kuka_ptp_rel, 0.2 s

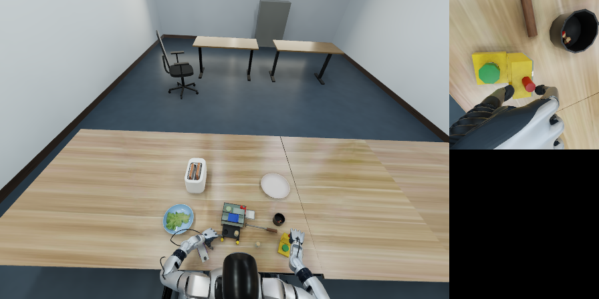R joints 13 -76 14 -22 -21 44 7, 260 -338 101, 15 -7 -99, 92 -35 16, 28, tips 7 77 135, 7 119 135, -5 80 89, -20 82 88, -33 86 82. L joints -15 51 -39 10 30 -29 -10, 223 97 17, -30 -37 -88, 77 -63 1, 71, tips -11 59 136, -15 147 129, 7 81 87, 20 83 85, 34 87 79. Camera -50 65 1147, 68 1 -74, 6 -100 3

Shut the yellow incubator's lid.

R: PTP_REL {A1 6.99, A2 1.23, A3 -1.98, A4 -5.29, A5 -1.47, A6 3.74, A7 -4.99}
R: GRIP(26.0)
L: GRIP(72.0)
